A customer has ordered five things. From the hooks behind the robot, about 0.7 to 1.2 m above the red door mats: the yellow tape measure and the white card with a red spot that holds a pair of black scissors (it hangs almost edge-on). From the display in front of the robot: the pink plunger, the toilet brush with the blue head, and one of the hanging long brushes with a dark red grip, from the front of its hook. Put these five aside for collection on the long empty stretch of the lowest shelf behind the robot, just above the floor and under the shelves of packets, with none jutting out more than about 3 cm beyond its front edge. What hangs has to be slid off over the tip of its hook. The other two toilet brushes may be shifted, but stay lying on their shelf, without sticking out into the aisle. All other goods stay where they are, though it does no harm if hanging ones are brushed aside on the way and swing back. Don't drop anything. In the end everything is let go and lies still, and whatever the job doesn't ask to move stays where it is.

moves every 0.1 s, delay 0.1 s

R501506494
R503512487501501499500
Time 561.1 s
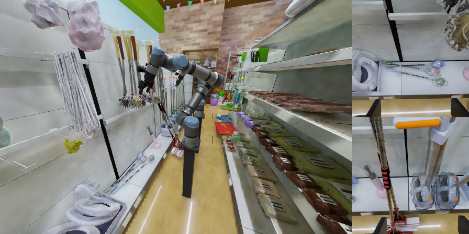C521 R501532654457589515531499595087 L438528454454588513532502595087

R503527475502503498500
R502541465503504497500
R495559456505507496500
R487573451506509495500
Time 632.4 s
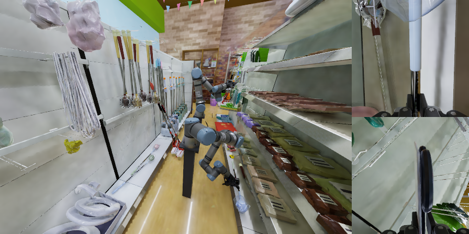C521 R689515590593478529464436568015 L658753423566571475433571522012

R473556393506527511490 L539531474
R473557399507526511490 L529526483
R474557405507525511490 L520522488
R476551419507521510490 L512516493
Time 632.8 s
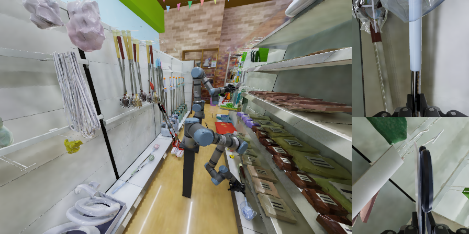C521 R683527564599486507485430570015 L669760416567570474434572523012

R478546432506518509490 L506511495
R482537447505514507490 L502507497
R486530460504511506490 L500504498
R491521473503507504490 L499503499
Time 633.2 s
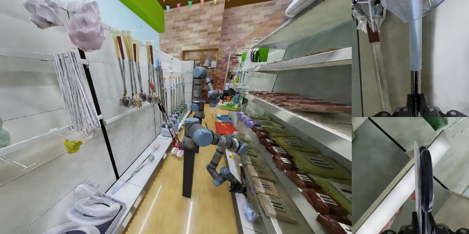C521 R678538547599493491501426568015 L672763415567570474434572523012

R494513483502505503490 L499502499
R497508490501502502490 L498502499
R498505495 L498502499
R499503497 L498502499
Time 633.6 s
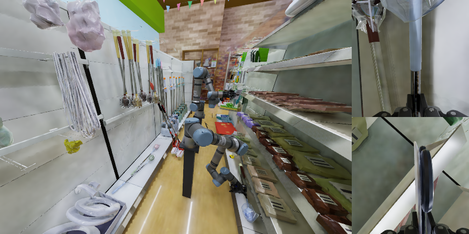C521 R677542542599496486506425566015 L672763415567570474434572523012

R500502498 L498501499
R500501498 L498501499
R501501498
R501501499
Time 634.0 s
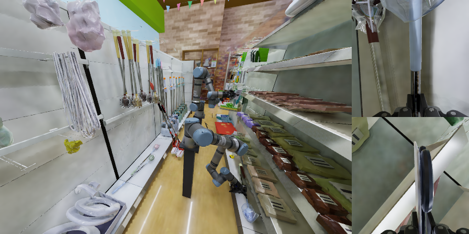C521 R676542542599496486507425566015 L671763415567570474434571523012

R501501499
R500502499
R500501499
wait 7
L501500500500500500514
L501500500500500500514
L501500500500500500514
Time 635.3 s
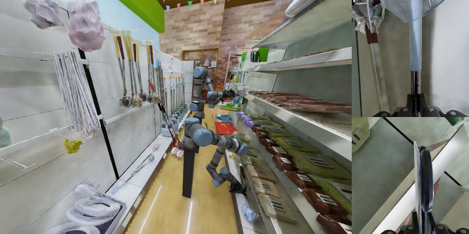C521 R676543542599497486507425566015 L671763415567570474434571523012

L501500500500500500514
L501500500500500500506
hold
hold
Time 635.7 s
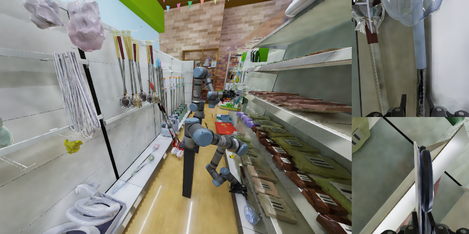C521 R677543542599497486507425566015 L671763415567570474434571523026

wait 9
R498506493501502501490 L494494503
R496511487502504501490 L488488505
R490525472503508504490 L476477509
R484536459505511506490 L466468513
R477552445507515509490 L456461516
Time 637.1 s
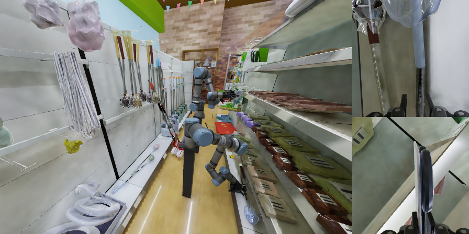C521 R676545539599498483510425565015 L669761415566570474434571523026

R471564435509517510490 L449458517
R467575431511519512490 L449465509
R464583430512519512490 L452473500501500499500
R464589433514518512490 L461491481502500498500
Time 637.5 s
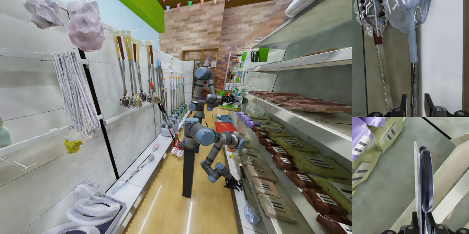C521 R670559524595507471524422557015 L657752419567570474434571523026

R464594437514517512490 L468506464502500496500
R466599444515516512490 L467517446503501497509
R469603450516515512490 L464522433504501498509
R473608459516513511490 L453521422505501501518
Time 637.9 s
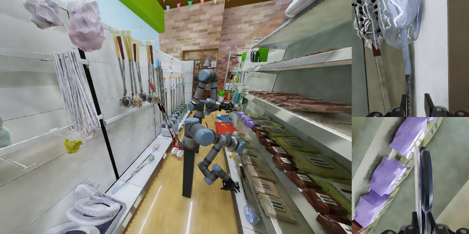C521 R662581509589521459539419544015 L649752412568569475436572524026

R477611465517511511490 L442518415505502504518
R482614474517509510490 L431513413506502506520
R486616480518507509490 L423509413506503508519
R491618488518506508490 L417504416507504509521
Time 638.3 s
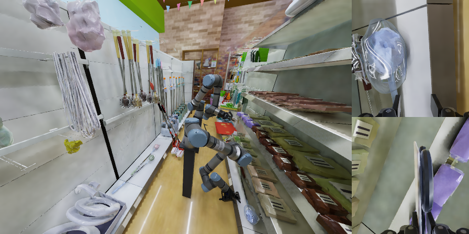C521 R657607500582535454550418528015 L637756392566572477434570528043

R495619494518505507490 L413500418507505509520
R499619501517503506490 L416496424507505509514
R503619506517502505490 L418493428507505509512
R506618511516501504490 L429491437506504508500
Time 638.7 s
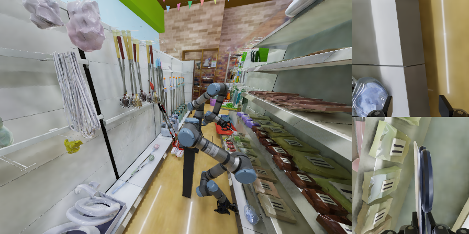C521 R655635497577546457556419514015 L618757371559578479430562534063

R509618515516501504490 L440489444505503507500
R511617519515500503490 L455490456504502505500
R512617521515500503490 L466491466503502504500
R513616524514499502490 L478493478502501503500
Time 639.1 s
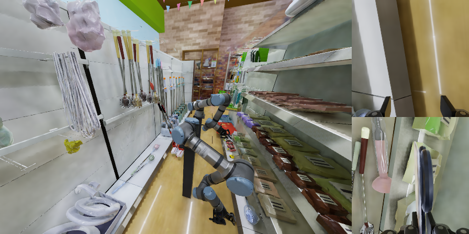C521 R657663500576554463559419503015 L603754357554582481427556539066

R513616525513499501490 L487496487
R514615527513499500490 L493498493
R514615528512499499490 L496499497
R515615528512499498490 L498500499
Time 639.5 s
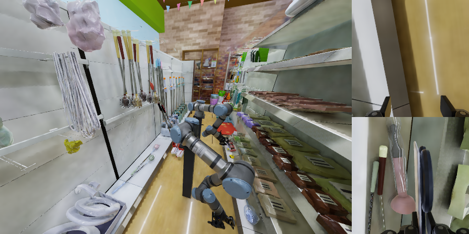C521 R661691506575559470560420494015 L599753353552583481426555540066

R515614528511499498490
R515614526511499497490
R515613524510499496490
R521611519510499495490
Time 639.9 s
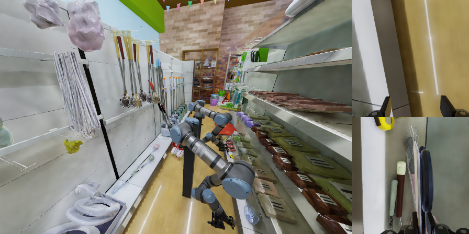C521 R665718512576560476559420488015 L599753353552584481426554540066

R526608514509500495490
R537596508507500495490
R547585503505500496490
R554567498504500498490
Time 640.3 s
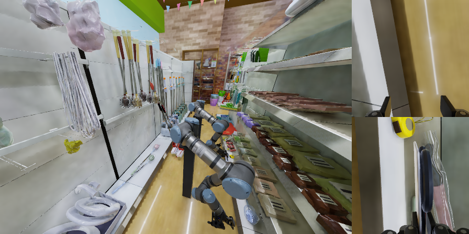C521 R671743515579558480555419482015 L599753353552584482426554540066

R557554495
R550541494
R542533494
R531526495
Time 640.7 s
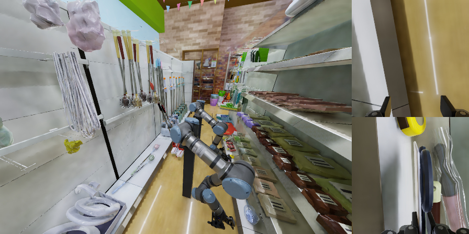C521 R684757514580557482554418480015 L599753353552584482426554540066

R522521496
R513515498
R507510499
R503507500
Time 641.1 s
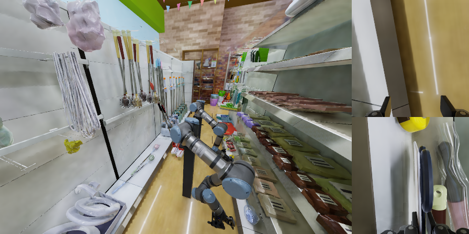C521 R690762513580557482554418480015 L599753353552584482426554540066

R501504501
R500503501
hold
hold
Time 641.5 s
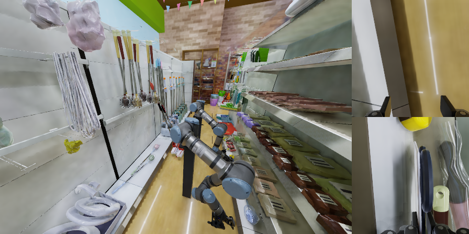C521 R691763513580558482554418480015 L599753353552584482426554540066

hold
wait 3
R499500501500500500516
R499500500500500500516
R500499500500500500516
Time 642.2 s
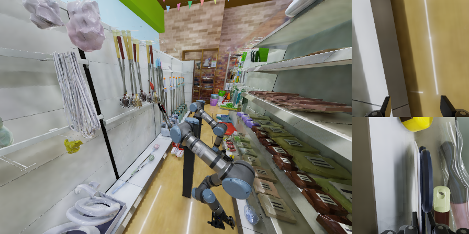C521 R691764513580558482554419480015 L599753353552584482426554540066

R500499500500500499516
R500499500500500499509
hold
hold
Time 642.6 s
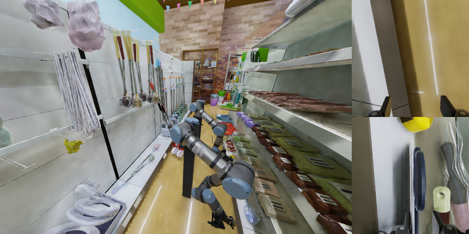C521 R691764513580558482554419479030 L599753353552584482426554540066

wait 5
R494500501
R487499503
R477499506
R469498509
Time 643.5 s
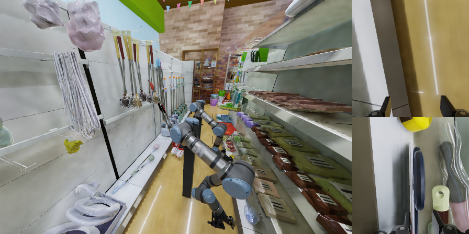C521 R690763513580557482554418479030 L599753353552584482426554540066

R463495510500500501505
R459491509500500501505
R454482505500500501521
R451472500500500500521
